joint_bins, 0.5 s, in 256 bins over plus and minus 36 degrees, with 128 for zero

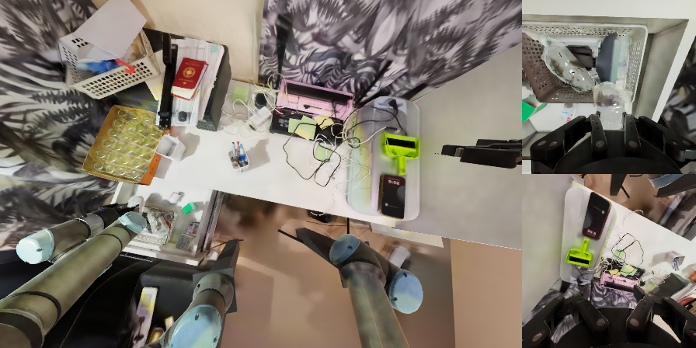R joints 46 -126 111 -95 -70 -41, 378 -362 426, 47 2 -88, -2 100 1, 88. L joints 125 -60 126 -170 -108 54, 396 645 -40, 35 -13 -93, 34 94 0, 40. Camera 320 119 720, 18 -10 -98, -15 -99 7

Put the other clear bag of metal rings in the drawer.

128 128 128 128 128 128 255 121 133 122 126 128 121 0
